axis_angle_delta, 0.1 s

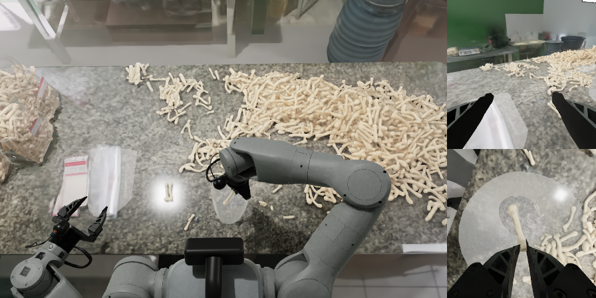R 320 -54 169, -2 4 -100, 89 45 0, 13. L 257 399 226, 88 -39 -26, -41 -91 -3, 82. Camera -23 -37 1195, 44 2 -90, 0 -100 -2

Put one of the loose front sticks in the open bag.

right position: -0.1 0.0 -0.9; rotation: -1.00 0.09 -0.03 0.6; gripper: 1.0
